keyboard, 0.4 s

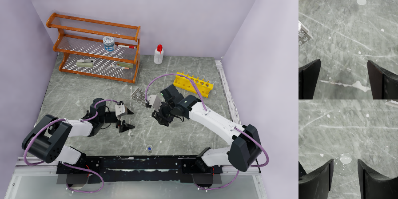R 107 831 377, -48 86 17, 33 0 94, 38. L -38 866 387, 96 22 16, 16 -1 -99, 76. Camera 948, 5 86 51, 100 -6 0

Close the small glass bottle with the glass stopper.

R> a52 r22 s89 i2 q4 j3 x38
